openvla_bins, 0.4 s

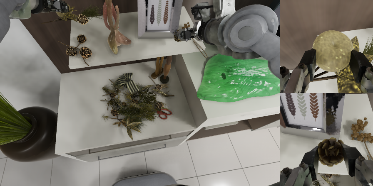R 159 -234 597, -25 -33 91, 94 -29 16, 38. L -310 -337 623, 4 -36 93, 100 3 -3, 44. Camera 902, 0 -48 -88

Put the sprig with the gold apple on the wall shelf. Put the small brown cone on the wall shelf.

126 127 151 128 128 128 0 138 124 167 128 126 128 0
